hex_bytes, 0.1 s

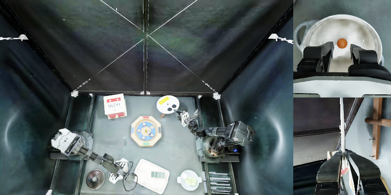R 211 1115 443, -53 32 79, 21 95 -24, 5. L -170 1216 53, 0 100 0, 51 0 86, 30. Camera 1247, 1 90 44, 100 -1 0

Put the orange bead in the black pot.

800800800800800800FFF7FB8077D280080080085F
